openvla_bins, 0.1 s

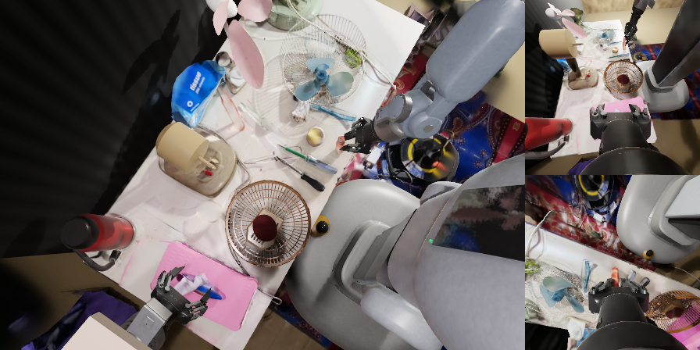R 220 -84 1041, -34 14 93, -12 97 -19, 23. L -146 229 835, 29 -22 93, 79 61 -10, 74. Camera 1071, 0 -16 -99

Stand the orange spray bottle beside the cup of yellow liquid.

129 128 129 128 129 129 41 128 128 128 128 128 128 183
